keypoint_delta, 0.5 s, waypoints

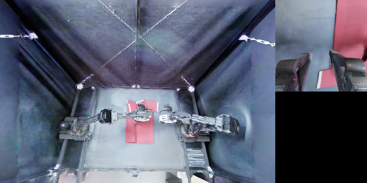R 243 1064 226, -30 95 -1, -95 -30 0, 35. L 10 1087 239, -46 89 -2, -89 -46 -4, 11. Camera 1140, 2 90 44, 100 -3 0

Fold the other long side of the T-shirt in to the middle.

R500500500504501500496498501 L500500502488494498512506499
